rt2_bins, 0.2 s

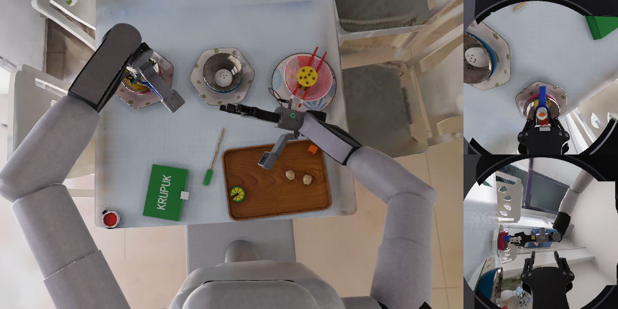R 453 20 180, 17 92 34, -23 -30 92, 52. L 588 257 101, 18 14 -97, -65 76 -1, 29. Camera 201 25 1012, 15 -1 -99, -6 -100 0

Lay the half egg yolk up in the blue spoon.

0 128 128 128 128 128 128 65 127 128 128 127 128 128 96
